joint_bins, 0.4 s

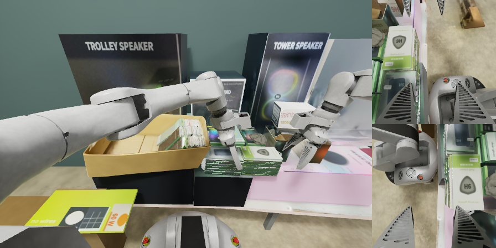R joints 15 -70 -114 -70 20 1 77, 263 -448 848, 1 21 -98, 100 -5 0, 100. L joints 9 0 77 -63 -14 50 -66, 262 -203 848, -5 -40 -91, -99 12 0, 100. Base. Camera -238 24 1312, 87 0 -50, 0 -100 0

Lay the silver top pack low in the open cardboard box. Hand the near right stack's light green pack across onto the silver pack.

128 128 128 128 128 128 128 217 128 128 128 128 128 128 128 216 144 130 128
